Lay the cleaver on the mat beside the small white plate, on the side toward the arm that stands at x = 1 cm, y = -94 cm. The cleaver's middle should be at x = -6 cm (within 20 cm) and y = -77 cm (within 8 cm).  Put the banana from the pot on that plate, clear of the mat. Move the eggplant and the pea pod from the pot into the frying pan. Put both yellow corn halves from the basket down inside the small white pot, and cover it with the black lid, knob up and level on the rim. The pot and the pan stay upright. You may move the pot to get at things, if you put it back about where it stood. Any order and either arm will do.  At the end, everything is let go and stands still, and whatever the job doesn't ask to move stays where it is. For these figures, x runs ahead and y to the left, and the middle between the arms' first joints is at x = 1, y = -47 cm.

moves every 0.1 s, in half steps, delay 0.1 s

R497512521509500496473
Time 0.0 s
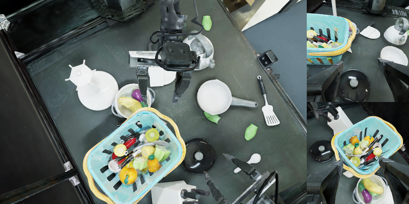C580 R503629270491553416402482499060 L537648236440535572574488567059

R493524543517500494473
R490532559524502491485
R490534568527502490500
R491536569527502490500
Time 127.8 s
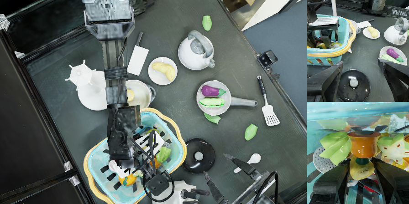C580 R495680240522597493423513438033 L537648236440535572573488567059

hold
R502500504
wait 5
R499484502 L504504505500498488483
R499468502497500501490 L508508510500496477483
R496456500 L510508515498494468490
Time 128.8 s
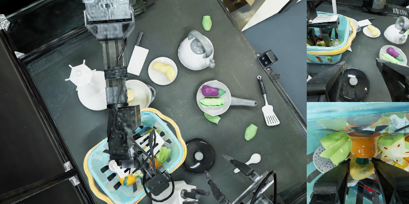C580 R495680240522597493423514438033 L538649236441538571572485568048

R493448500 L510508518496492467500
R487430499 L511508516494490466500
R481416496495502501490 L511508513492488470500
R477402507490502501490 L507508511488490477500
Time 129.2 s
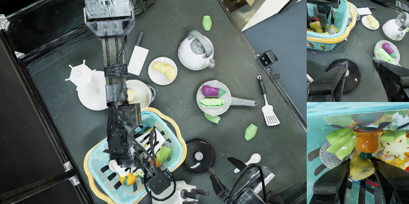C580 R495676242522597496424515437033 L539652238448552568563470572043

R473398521486504501490 L506506510486492485500
R475406527485504502490 L502500508488494488500
R471418536485506502490 L502500508491494488500
R474422547485506502490 L500502507493490484500
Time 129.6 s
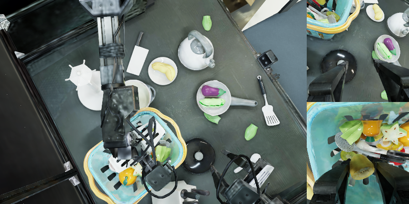C580 R495664245522597491424512437033 L541655239451562561555468577043

R476422551482506503490 L504502509494490483500
R475426557480504502490 L505502508491488483500
R476434560479504504490 L503502507491488483500
R476440563479504504490 L502502508490488485500
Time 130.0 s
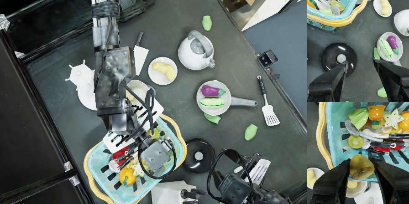C580 R493652256521596482422505437033 L541657239455572553545467583043

R474458571486504503490 L500502507490486485500
R469478575493502500490 L501500505489486487500
R468490577 L500502504488486488500
R468516565493494503490 L500502504487484487500
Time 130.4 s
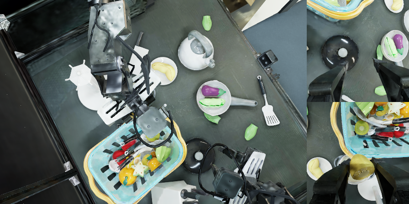C580 R491646269521595475423500437033 L541660239459580543533469589043

R469540556488486504490 L500504504485484486500
R473546545487486506490 L500502504487486490500
R476556537487486506490 L498502503486484492500
R477566531486482508490 L498504503485482491500
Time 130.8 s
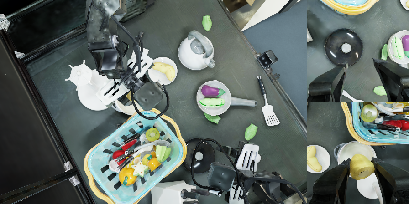C580 R488653279521594472429494429033 L541662239462587531521476595043

R477568526486482508490 L498504503485482494500
R481570521489484507490 L497504501484480492500
R482574519491484507490 L497504501481478493500
R485564514494486506490 L497502501484482495500
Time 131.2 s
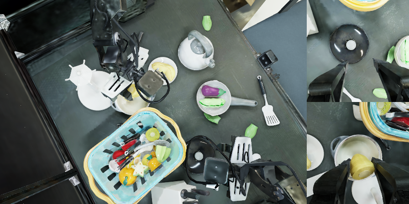C580 R486665283521592467441485421033 L541665238465592516508485599043

R487564506 L496504500480478498500
R493564500 L494506499476474497500
R495560492 L492516498482482499500
R496552491 L490524497492494502500
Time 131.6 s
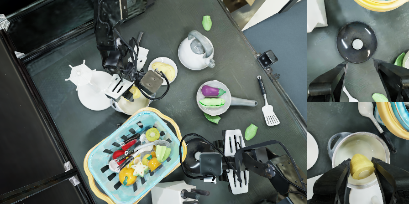C580 R486674284520591465445481418033 L541668237467594499493499600043

R499542490 L489524496
R499534495 L491518495
R499528495 L492514490
R498524492500502500490 L492510490
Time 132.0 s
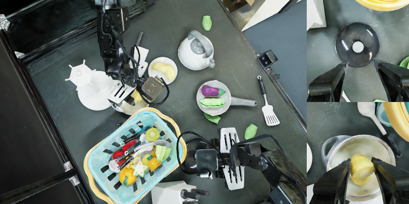C580 R486680282520592465445481419033 L540673238467594497493500600043

R498522492 L492508493
R498520492 L492508493
R498520492 L492506493
R499520490 L493506491502496501500
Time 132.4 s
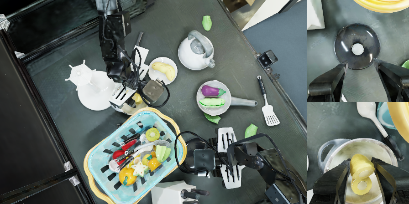C580 R487683281520591465444481419033 L539674238466594497493500600043

R498514492 L495502492
R495506492 L497498493
R495502492 L498498492
R495502492 L498498492
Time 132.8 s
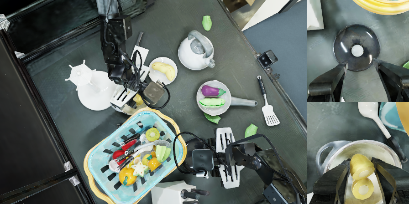C580 R487685280520591465444481419033 L538675238467594498492499600043

R494502494 L498498492
R496502495 L498496492
R496502495 L499496495
R495502497 L499496497
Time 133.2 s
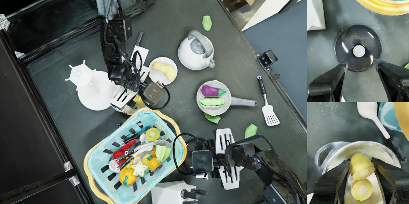C580 R487685280520591465444481419033 L538675237466594497491500600043

R495502497
R496500500
hold
hold
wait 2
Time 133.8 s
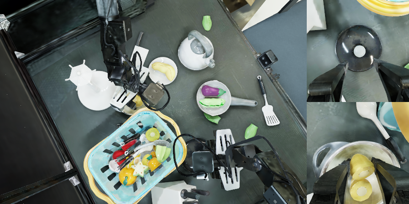C580 R487685280520592465444481419033 L538675237466594497491499600043

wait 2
R502500501500500500514 L497506501
R502500501500500500508 L495512501
R500500500500500500506 L493524500
L491532499
